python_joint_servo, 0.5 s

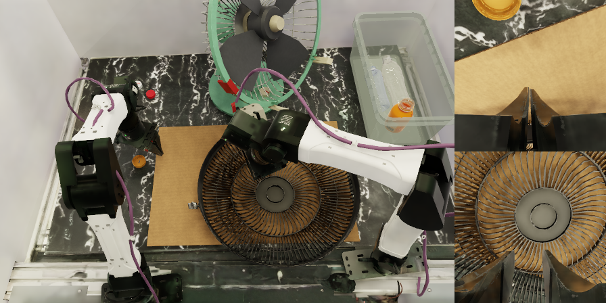R joints 58 96 90 -65 19 37, 220 -28 171, 45 7 -89, 28 -96 7, 28. L joints -2 113 89 -64 5 -64, 365 249 70, 4 -7 -100, 88 -47 7, 0. Camera -171 63 942, 50 -1 -86, -11 -99 -5
right.servo_j([1.005, 1.681, 1.573, -1.131, 0.339, 0.641])
right.gripper.move(0.028)
left.servo_j([-0.041, 1.972, 1.557, -1.112, 0.080, -1.114])
left.gripper.move(0.000)

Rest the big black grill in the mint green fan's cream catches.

right.servo_j([1.186, 1.883, 1.820, -1.280, 0.378, 0.827])
left.servo_j([-0.015, 2.082, 1.551, -1.106, 0.112, -1.145])
